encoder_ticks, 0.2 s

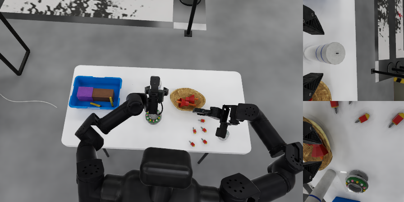R joints -55 -65 65 -87 54 -50 15, 489 -206 153, 34 58 -74, -3 79 61, 36. L joints -50 26 -51 -100 97 38 78, 586 46 220, 69 1 -72, 1 -100 -2, 79. Camera -26 35 1298, 44 3 -90, 9 -100 1
1424,1309,2783,1061,2667,1483,2220,36,1484,2344,1464,908,3147,2481,2932,79

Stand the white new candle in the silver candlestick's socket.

1424,1309,2783,1061,2667,1483,2220,36,1474,2331,1465,939,3130,2471,2912,79
